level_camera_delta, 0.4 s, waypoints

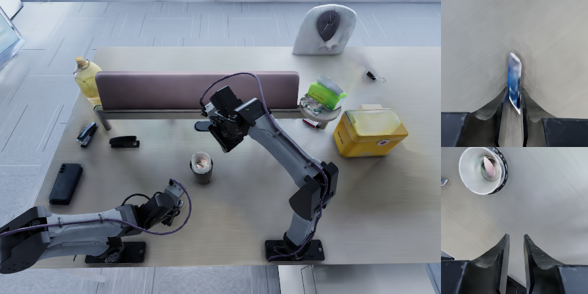R 21 716 466, -30 90 31, 72 0 70, 17. L -171 935 322, 40 71 58, 82 0 -57, 14. Camera 954, 0 84 55, 100 0 0

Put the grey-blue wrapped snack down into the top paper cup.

R604483494501533501499 L500500500500500500486
